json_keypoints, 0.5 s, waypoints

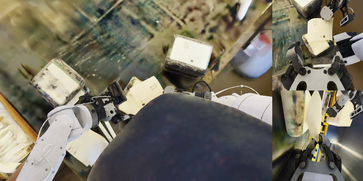R 228 -226 119, 85 52 -8, -4 20 98, 3. L 305 -88 165, -25 -77 -58, -95 30 0, 100. Camera 175 -6 979, 16 -17 -97, -72 -69 0
{"right": {"points": [125.7, -288.1, 128.0, 228.4, -228.3, 107.7, 227.6, -223.7, 129.8]}, "left": {"points": [334.7, 4.8, 234.7, 247.7, -69.7, 164.9, 362.0, -106.1, 164.4]}}

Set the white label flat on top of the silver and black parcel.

{"right": {"points": [129.2, -241.2, 138.0, 240.9, -201.0, 117.7, 241.5, -197.6, 137.4]}, "left": {"points": [334.7, 4.8, 234.8, 247.7, -69.6, 164.9, 362.1, -106.1, 164.4]}}
